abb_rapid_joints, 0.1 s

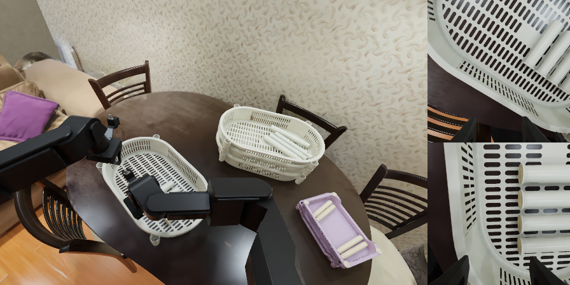R joints -67 10 86 -101 -56 -53 89, 416 36 146, 22 7 -97, 58 -81 7, 49. L joints 82 -33 -80 89 86 38 -82, 530 138 241, 15 -16 -98, -30 -95 11, 37. Camera 103 -52 776, 67 -20 -71, -15 -98 14
T_ROB_R: MoveAbsJ [-66.9,10.4,86.0,-100.8,-55.6,-52.5,89.3], vmax, fine, tool0;
T_ROB_R: g_MoveTo 48.7;
T_ROB_L: MoveAbsJ [81.7,-32.9,-79.9,88.7,86.4,38.1,-81.5], vmax, fine, tool0;
T_ROB_L: g_MoveTo 36.9;

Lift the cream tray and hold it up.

T_ROB_R: MoveAbsJ [-71.0,5.1,90.6,-94.2,-61.8,-51.0,88.7], vmax, fine, tool0;
T_ROB_R: g_MoveTo 49.3;
T_ROB_L: MoveAbsJ [84.0,-30.4,-81.7,84.7,91.0,39.8,-79.8], vmax, fine, tool0;
T_ROB_L: g_MoveTo 36.6;
